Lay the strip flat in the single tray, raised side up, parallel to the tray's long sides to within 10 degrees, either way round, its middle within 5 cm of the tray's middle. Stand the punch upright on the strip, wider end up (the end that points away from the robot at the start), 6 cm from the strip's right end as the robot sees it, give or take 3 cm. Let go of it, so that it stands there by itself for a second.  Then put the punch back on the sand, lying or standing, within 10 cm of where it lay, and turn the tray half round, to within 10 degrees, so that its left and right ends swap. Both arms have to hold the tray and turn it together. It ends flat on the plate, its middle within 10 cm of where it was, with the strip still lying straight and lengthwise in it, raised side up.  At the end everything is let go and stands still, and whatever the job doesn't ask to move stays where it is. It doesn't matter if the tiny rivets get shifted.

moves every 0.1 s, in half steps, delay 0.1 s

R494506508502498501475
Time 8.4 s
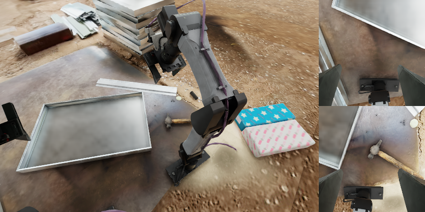C551 R503601371473587542583500555087 L390602296474588539584501555087

R489514517502494501475
R472532542505486506486
R458546561505478509500
R439570579505466514500
R429584592506460515500
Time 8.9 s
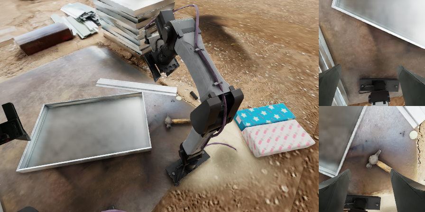C551 R498607379467584544580499561063 L390602296474588539584501555087

R420564613515454519500
R412536627524450524500
R411542628523448523500
R410558623520446520500
R410566623520446520500
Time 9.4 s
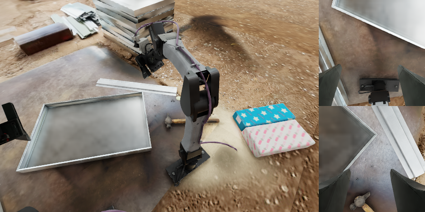C551 R482623405447575540561500579063 L390602296474588539584501555087

R410566623520446523500
R414562621520446523500
R414562621522446524500
R429590592512452520500
R442620561502456517500
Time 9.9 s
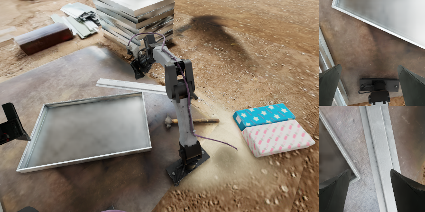C551 R465646430430567525534500594063 L390602296474588539584501555087

R461606538502468514500
R472578529505476514500
R482528527510486513500
R488498526513490513500
R491482521511494511500
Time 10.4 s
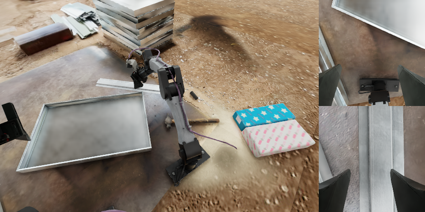C551 R459670435425565511519504598063 L390602296474588539584501555087

R495482516508496509500
R496484515505498509500
R497486513505498509500
R497486513504498508500
R500488510502498507500
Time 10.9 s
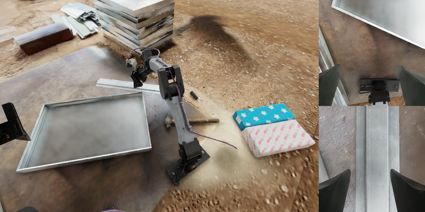C551 R458669436424563512517502598063 L390602296474588539584501555087

R501490508504498505500
R498492506
R496494505
R496496505
R498496503
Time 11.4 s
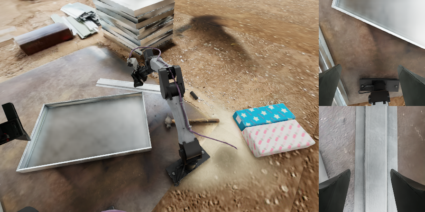C551 R458668437422561512517501599063 L390602296474588539584501555087

hold
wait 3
R499508504
R501512508
R501528511
R504540511
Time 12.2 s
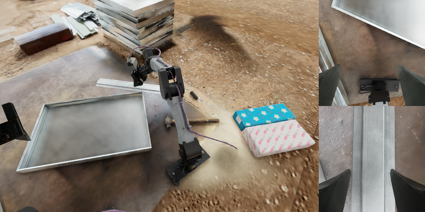C551 R458668438422561513516500599063 L390602296474588539584501555087

R504542508
R506538505
R504526501
R506524495
R509526492494502498500
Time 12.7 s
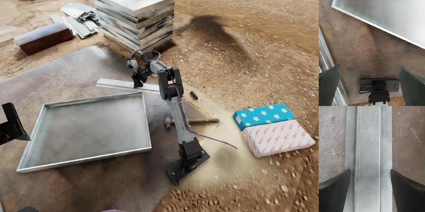C551 R457673440421560514516498599063 L390602296474588539584501555087

R509526489491502498500
R510528487490502497500
R510528487491502498500
R510526487491502498500
R507522488492502497500
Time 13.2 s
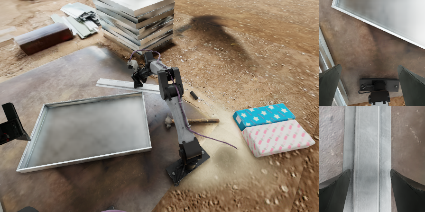C551 R458674440421560514516498599063 L390602296474588539584501555087

R503510492
R501506496
R501504496
R501504496
R501504496
R501504496
R501504496
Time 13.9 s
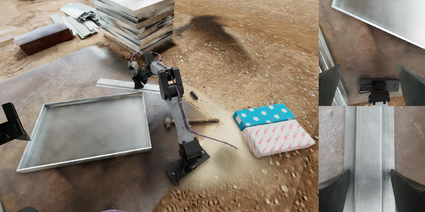C551 R458675440422561514517500599063 L390602296474588539584501555087

R501504496
R501504496
R501504496
R501504496498500499460
R501504496498500499460
R501504498498500499460
R503504500500500497460
R503504500500500497460
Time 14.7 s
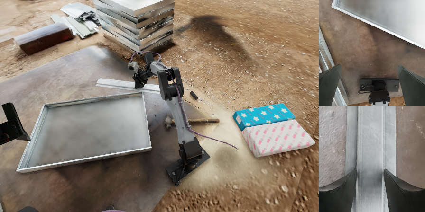C551 R458675439421560513516500599043 L390602296474588539584501555087

R502502501501500498460
R500490510506500499490
R497478518509500502490
R489458527513500503490
R485438536519500505490
R476426537519500505490
R471416534518500506490
R470378529521498509490
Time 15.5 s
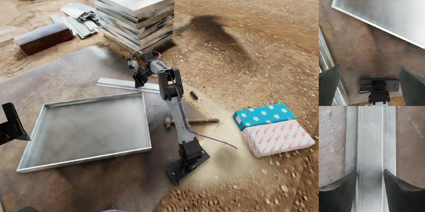C551 R459674441423562514518500598043 L390602296474588539584501555087

R467344523523498513490
R469320501520496513490
R474310478517494513490
R468318460519492512490
R460310454526490515490
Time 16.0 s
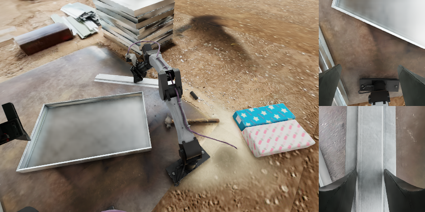C551 R458661438424565512519504598043 L390602296474588539584501555087

R444322426528486519490
R434352398525482520490
R427392370517480518490
R420418352512478517490
R417430342511478516490
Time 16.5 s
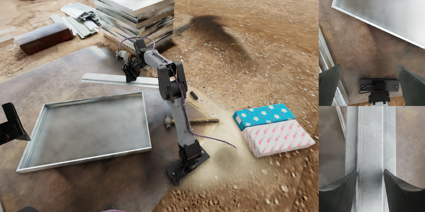C551 R449647419421561509510499599043 L390602296474588539584501555087

R419428341512478517490
R413460349505480514490
R408498355498482509490
R400506362497484508490
R397496365498486509490
